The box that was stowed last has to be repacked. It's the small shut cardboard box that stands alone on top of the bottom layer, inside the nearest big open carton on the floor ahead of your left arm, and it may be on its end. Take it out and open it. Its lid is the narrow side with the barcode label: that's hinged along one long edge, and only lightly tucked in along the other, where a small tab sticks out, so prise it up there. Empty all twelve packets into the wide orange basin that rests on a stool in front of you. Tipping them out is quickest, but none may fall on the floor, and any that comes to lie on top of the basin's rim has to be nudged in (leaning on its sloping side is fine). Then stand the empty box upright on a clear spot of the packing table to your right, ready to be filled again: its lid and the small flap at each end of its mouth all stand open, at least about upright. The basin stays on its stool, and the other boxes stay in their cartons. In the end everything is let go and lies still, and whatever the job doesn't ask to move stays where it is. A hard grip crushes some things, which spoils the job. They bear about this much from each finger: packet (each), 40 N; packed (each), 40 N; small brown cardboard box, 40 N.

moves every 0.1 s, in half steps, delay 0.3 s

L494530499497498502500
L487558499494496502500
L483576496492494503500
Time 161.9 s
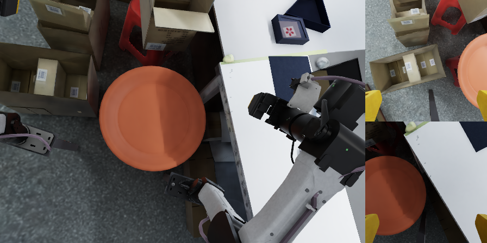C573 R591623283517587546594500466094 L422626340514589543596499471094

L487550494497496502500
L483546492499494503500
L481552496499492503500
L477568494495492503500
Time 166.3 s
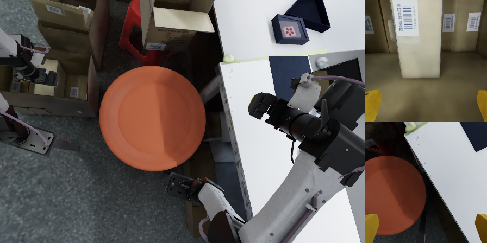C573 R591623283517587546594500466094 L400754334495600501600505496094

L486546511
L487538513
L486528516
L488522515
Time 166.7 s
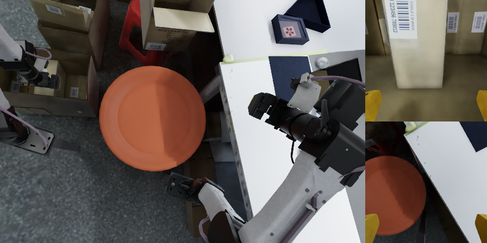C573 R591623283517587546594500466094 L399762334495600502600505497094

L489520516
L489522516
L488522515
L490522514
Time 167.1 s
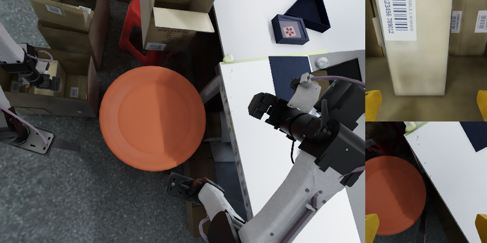C573 R591623283517587546594500466094 L399767334495600502600505497094

L490518514
L490512514
L490508514
L491506515
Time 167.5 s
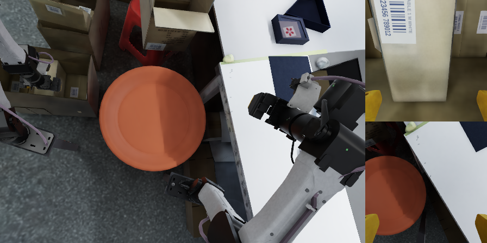C573 R591623283517587546594500466094 L399769334495600502600505497094

L491506515
L490504514
L490504514
L492504510
L496502505
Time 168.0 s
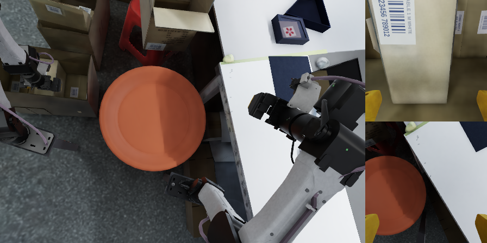C573 R591623283517587546594500466094 L398770335495600502600505497094

hold
hold
hold
L496504500
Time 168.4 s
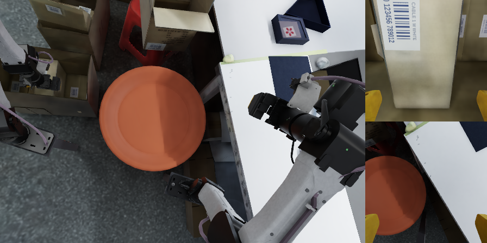C573 R591623283517587546594500466094 L397770336494600503600506497094

L492510498
L489512498
L489512498
L492510498
L494512502
L496514500
L498516501
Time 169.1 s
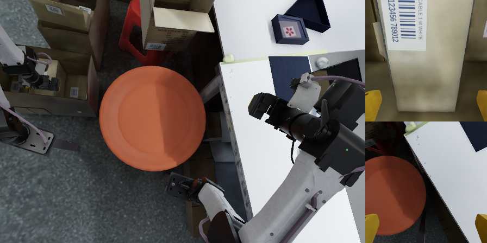C573 R591623283517587546594500466094 L395773335494600503600506498094

L500516500
L500518500
L497518499
L497512499
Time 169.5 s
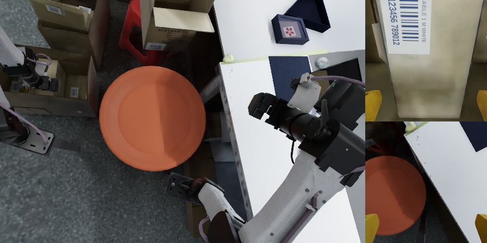C573 R591623283517587546594500466094 L395775335494600503600506498094

L500510500
L501512502
L501516502
L502518499
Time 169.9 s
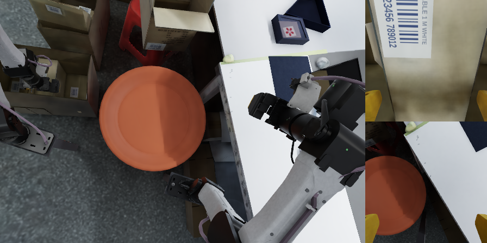C573 R591623283517587546594500466094 L394777335494600503600506498094

L500518500
L500516500
L500514500
L500514500
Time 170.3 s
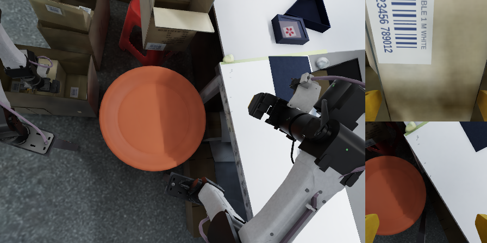C573 R591623283517587546594500466094 L394781335494600503600506498094

L500516500
L500518500
L500518500
L500516500
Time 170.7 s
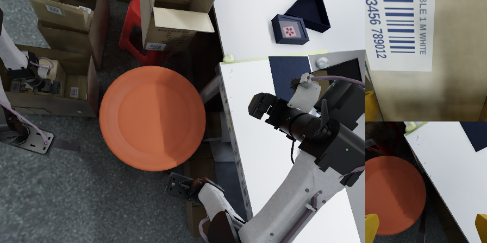C573 R591623283517587546594500466094 L394783335494600503600506498094

L501516502
L501514502
L500516500
L500516500
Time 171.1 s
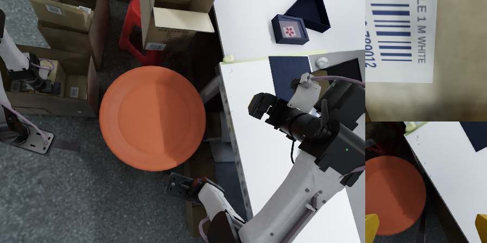C573 R591623283517587546594500466094 L394786335494600503600506498094

L500516500
L500516500
L500516500
L502512499
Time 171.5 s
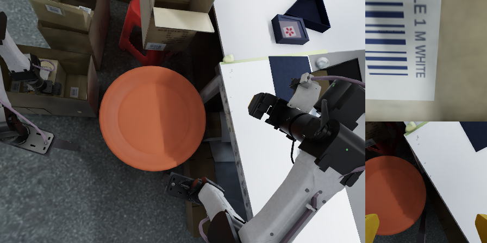C573 R591623283517587546594500466094 L394789335494600503600506498094

L502506499
hold
hold
hold
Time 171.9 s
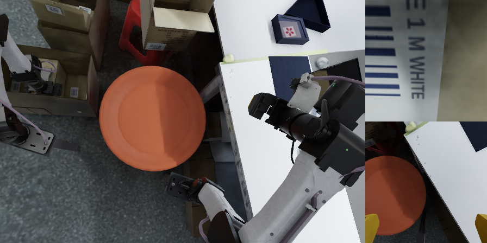C573 R591623283517587546594500466094 L394791335494600503600506498094

L501500502500498500494
L501500502500498500494
L503500501500498500488
L502500499499500498488
L501500497500500500488
L501500497500500500494
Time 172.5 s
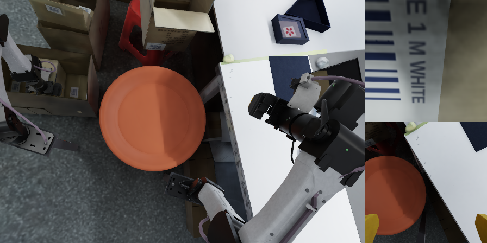C573 R591623283517587546594500466094 L394791336495600503600506498085

L501500497500498500494
L502478499500500500494
L503456501500500500504
L503430508
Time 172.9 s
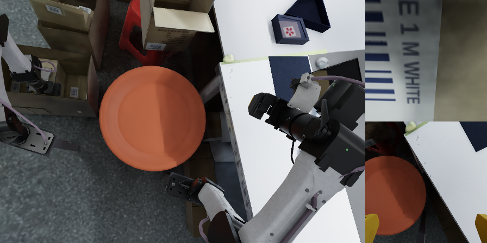C573 R591623283517587546594500466094 L394791336495600503600505498085

L501406513
L503394515
L503392515
L503412515
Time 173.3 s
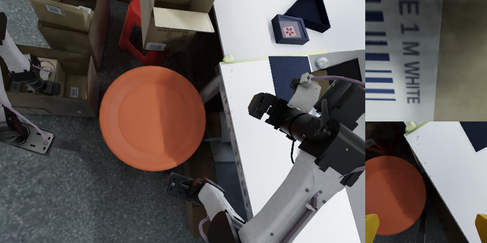C573 R591623283517587546594500466094 L394785335495600504600505497085

L504412517
L505406516
L505408516
L505406516
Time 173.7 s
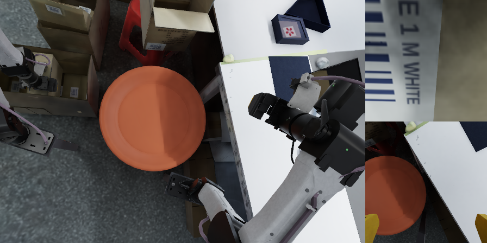C573 R591623283517587546594500466094 L394771335495600503600505498085

L506402513
L505408516
R478520500503498493500 L505410516506498501500
R458542501505496485500 L508412512
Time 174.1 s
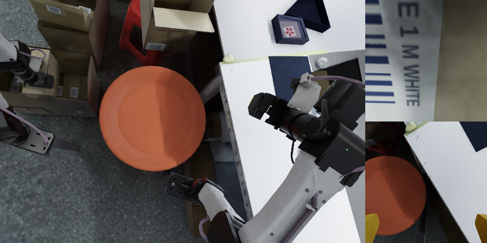C573 R591623283517587546594500466094 L395758335495600502600505498085

R445550495505496482500 L508408512
R447548489508500478500 L509404513507500503500
R453550490508502476500 L509402513507500503500
R460548490505506478500 L507408515507500503500
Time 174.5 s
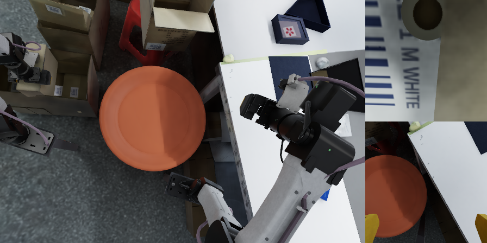C573 R584630284518586549596496472094 L395748335496600501600504499085

R463550491505508478500 L506408513508500502500
R463550495508508476500 L506408513509500503500
R465548494508508476500 L506408513509500503500
R468546494510510475500 L509408513509500503500
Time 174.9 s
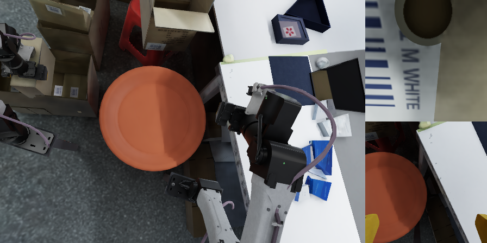C573 R574639284524582553597487478094 L396736335496600500600504499085

R466546496514510474500 L509406513509500503500
R469542496515510476500 L508408516511500502500
R471540495517512475500 L515408516510500501500
R468540494519512474500 L522408516508500502500
